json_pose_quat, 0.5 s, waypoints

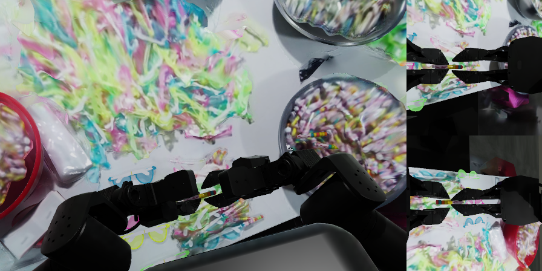R 209 -28 144, 0 60 -80, 100 0 0, 22. L 206 15 139, 0 -47 -88, -100 0 0, 9. Camera 152 4 959, 23 -6 -97, -26 -97 0
{"right": {"position": [0.209, -0.028, 0.144], "rotation": [0.224, -0.671, -0.670, -0.225], "gripper": 0.022}, "left": {"position": [0.206, 0.015, 0.139], "rotation": [0.171, 0.686, -0.686, 0.173], "gripper": 0.009}}

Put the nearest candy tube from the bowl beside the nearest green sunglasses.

{"right": {"position": [0.215, -0.148, 0.149], "rotation": [0.208, -0.719, -0.619, -0.240], "gripper": 0.028}, "left": {"position": [0.154, 0.132, 0.126], "rotation": [0.170, 0.686, -0.687, 0.168], "gripper": 0.003}}
